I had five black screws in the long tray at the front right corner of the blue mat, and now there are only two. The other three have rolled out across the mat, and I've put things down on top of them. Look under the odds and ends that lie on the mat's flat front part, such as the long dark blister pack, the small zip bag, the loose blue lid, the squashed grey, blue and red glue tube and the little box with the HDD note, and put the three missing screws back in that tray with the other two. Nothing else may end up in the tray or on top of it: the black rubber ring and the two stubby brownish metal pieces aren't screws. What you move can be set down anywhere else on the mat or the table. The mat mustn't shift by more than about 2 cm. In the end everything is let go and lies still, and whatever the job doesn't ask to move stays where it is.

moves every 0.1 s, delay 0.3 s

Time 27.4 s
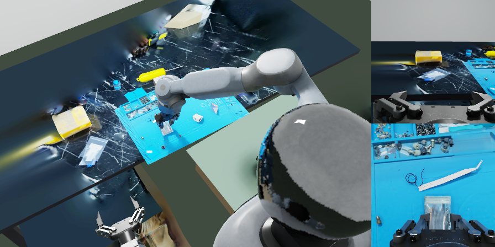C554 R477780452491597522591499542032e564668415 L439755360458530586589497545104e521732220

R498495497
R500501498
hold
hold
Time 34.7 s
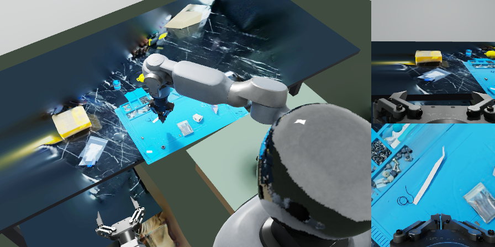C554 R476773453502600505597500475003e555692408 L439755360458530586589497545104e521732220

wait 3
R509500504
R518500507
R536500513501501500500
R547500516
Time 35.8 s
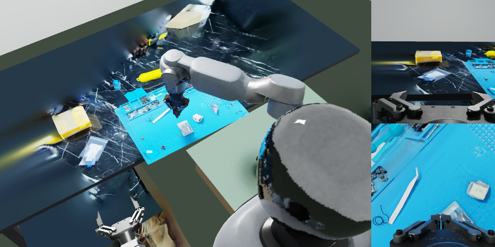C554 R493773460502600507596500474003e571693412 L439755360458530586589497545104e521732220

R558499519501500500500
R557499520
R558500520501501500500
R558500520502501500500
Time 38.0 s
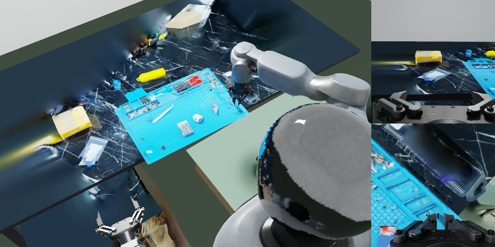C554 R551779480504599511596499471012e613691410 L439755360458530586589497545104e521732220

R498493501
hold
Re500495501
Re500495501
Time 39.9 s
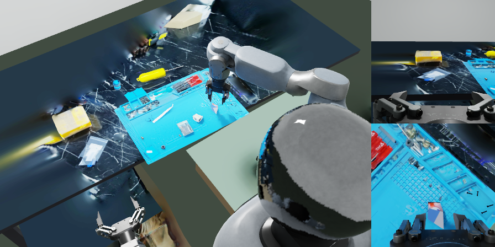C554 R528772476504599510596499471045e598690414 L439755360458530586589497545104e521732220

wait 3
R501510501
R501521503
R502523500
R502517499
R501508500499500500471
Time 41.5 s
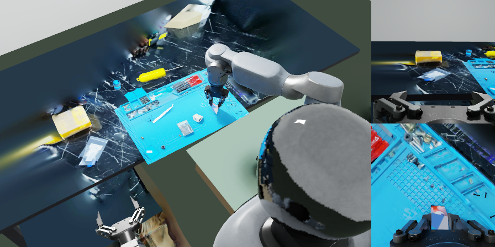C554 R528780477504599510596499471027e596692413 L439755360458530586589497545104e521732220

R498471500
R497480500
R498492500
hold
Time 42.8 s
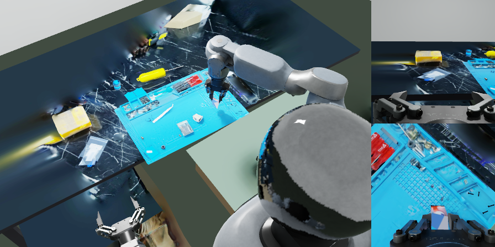C554 R528771476504599510596499470027e598690414 L439755360458530586589497545104e521732220

R489511464
R493522480
R499523493
R499517497
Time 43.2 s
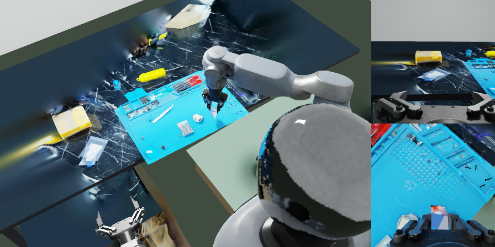C554 R525772463504599510595499470027e602691413 L439755360458530586589497545104e521732220

R500508501500500500514
R500503501500500500512
R499501501500500500510
hold
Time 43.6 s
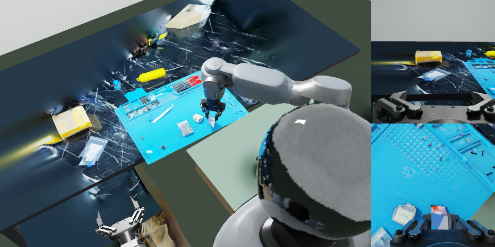C554 R524779459504599510596499471027e602694412 L439755360458530586589497545104e521732220

hold
hold
hold
R499494500
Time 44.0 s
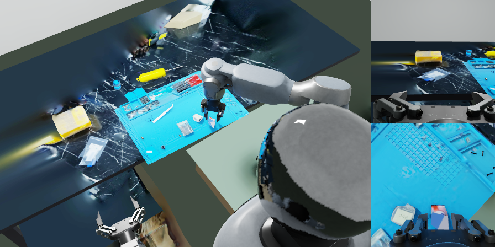C554 R524780460504599510596499471037e602694412 L439755360458530586589497545104e521732220

R500487500
R499477500
R499470501e505484504
R498480501e503487504
R499492501
hold
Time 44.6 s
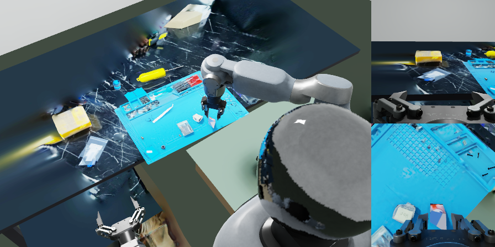C554 R524774459504599509596499471037e602692412 L439755360458530586589497545104e521732220

hold
hold
R492500494500502501500
R485500490500504501500
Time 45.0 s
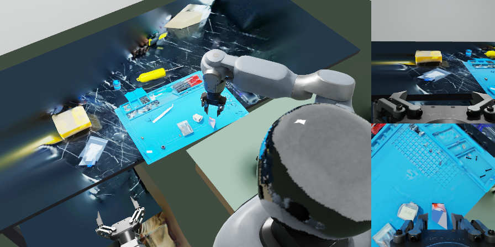C554 R524771460504599510596499471037e602690413 L439755360458530586589497545104e521732220

R467500479499506500510
R454500471498509500510
R446499467498510501515
R448499469499511501510
R447500468498512501514
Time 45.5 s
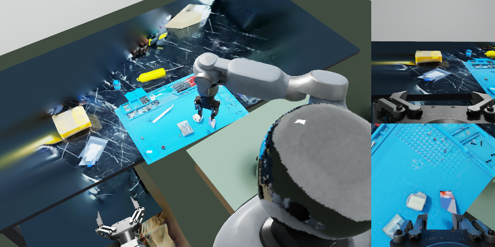C554 R515771453504600509593499463042e596690414 L439755360458530586589497545104e521732220

R446500467498512501510
R447500468499512501514
R447500467499512501510
R452506470498511501512
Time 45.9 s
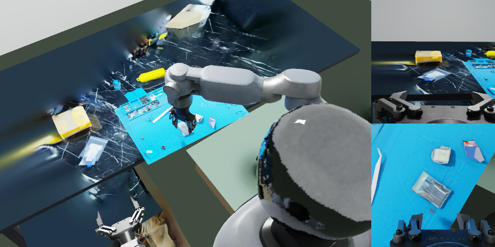C554 R493771439503600505586500448058e578689414 L439755360458530586589497545104e521732220

R457511474498511501508
R473517485499509500505
R485520492499506500500
R496513500500504500500e494518491
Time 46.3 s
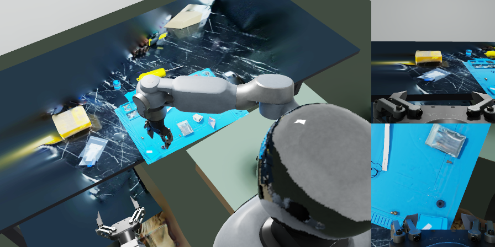C554 R472772426502600503576500435073e560690410 L439755360458530586589497545104e521732220

R500505500e499514494
R499501497
hold
hold
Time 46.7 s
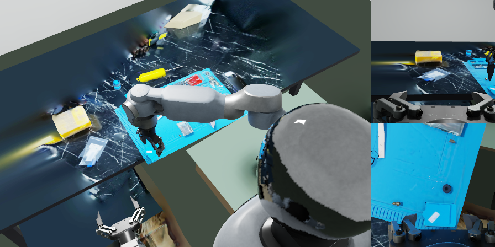C554 R467778423503600502571500430075e553695406 L439755360458530586589497545104e521732220

hold
R500503500
R500506500
R500506501
R500505502
R500505502e498509495
R500505501e499510495
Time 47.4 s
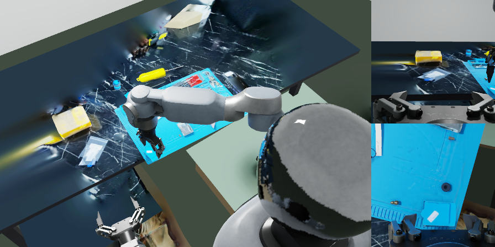C554 R467779422502600502571500430075e553697405 L439755360458530586589497545104e521732220

R500505498
R500504500
R500503500
R500503500
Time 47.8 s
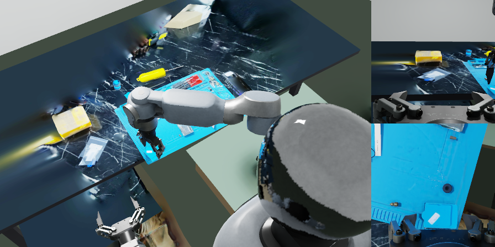C554 R467781423502600502571500430075e553699404 L439755360458530586589497545104e521732220

R500503501
R500501501500500500465
R500500501500500500465
R500500500500500500471
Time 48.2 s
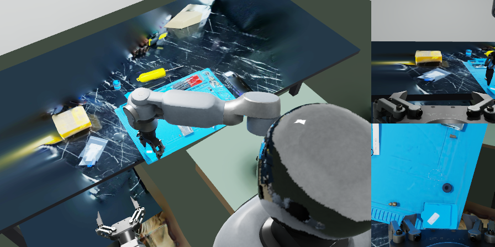C554 R467782423502600502571500430075e553700403 L439755360458530586589497545104e521732220

R500500500500500500488
R500500500500500500491
R501499500500500500491
R501499500500500500490
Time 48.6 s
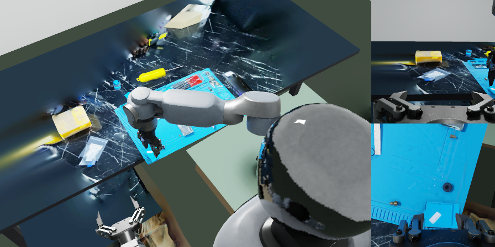C554 R467781423502600502571500430051e553700403 L439755360458530586589497545104e521732220

hold
hold
hold
R500496500
R500491500
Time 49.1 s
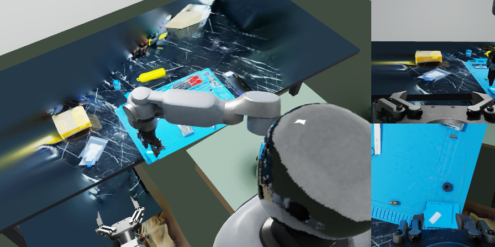C554 R467781422502600502571500430051e553699404 L439755360458530586589497545104e521732220

R499480501
R500472502
R499480503
R499492503
hold
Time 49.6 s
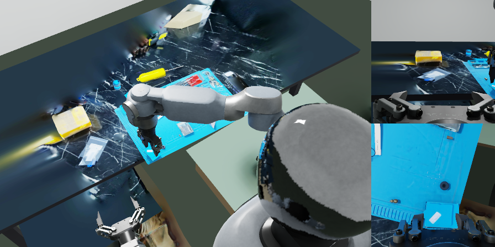C554 R467776422502600500571499429051e553696405 L439755360458530586589497545104e521732220

hold
hold
R503500511
R505500521
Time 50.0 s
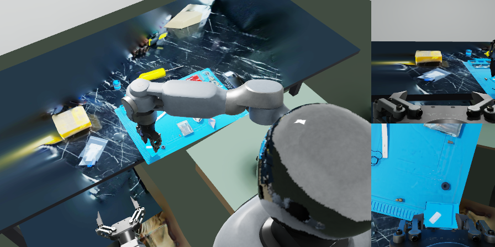C554 R467772423502600502571500430051e554691407 L439755360458530586589497545104e521732220

R508499539
R510499550
R509510540
R505522522e494519490
R502524505e494523488
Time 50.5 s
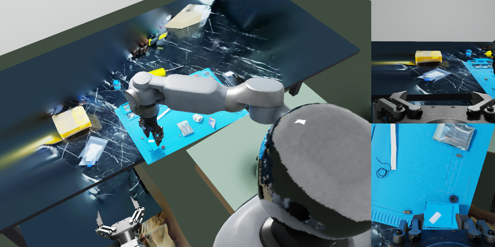C554 R469772432502600501572500431051e553691407 L439755360458530586589497545104e521732220

R501520497
R500509500500501500514
R499503500500500500512
R499501500500500500509
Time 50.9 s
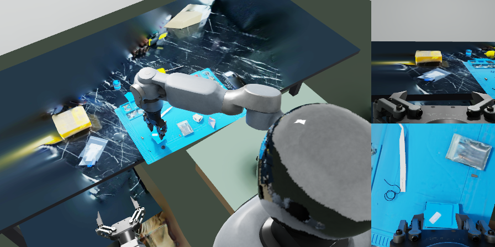C554 R471779440502600502571500430051e552695405 L439755360458530586589497545104e521732220

hold
hold
hold
hold
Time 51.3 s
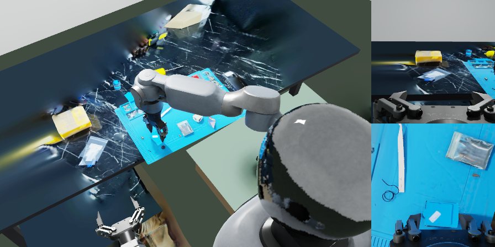C554 R471780440502600502571500430062e551696404 L439755360458530586589497545104e521732220

R500493501
R500487501
R499477501
R499471500
R499480501
R501492503
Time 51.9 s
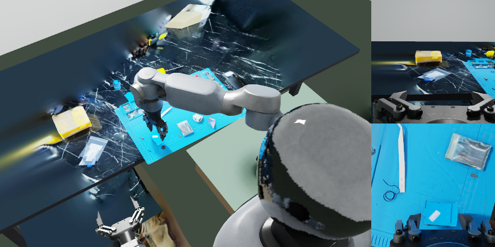C554 R471778440502600501571499429062e552695405 L439755360458530586589497545104e521732220

hold
hold
hold
R500500496500493499495
